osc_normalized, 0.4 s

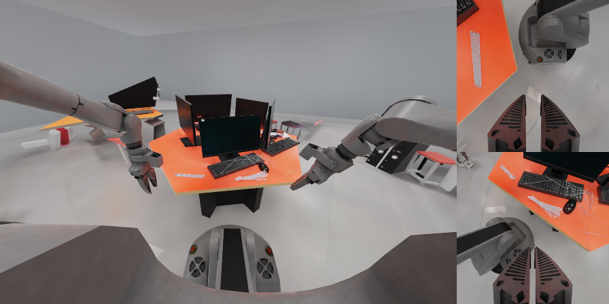R 188 -275 159, 27 31 -91, 74 -67 0, 10. L 222 414 97, 0 0 -100, -100 6 0, 39. Base. Camera -241 25 587, 86 0 -50, 1 -100 1

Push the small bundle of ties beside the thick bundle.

[0.000, 0.000, 0.000, 0.000, 0.000, 0.000, 0.81, 0.000, 0.000, 0.000, 0.000, 0.000, 0.000, 0.32, 0.121, -0.018, 0.000]
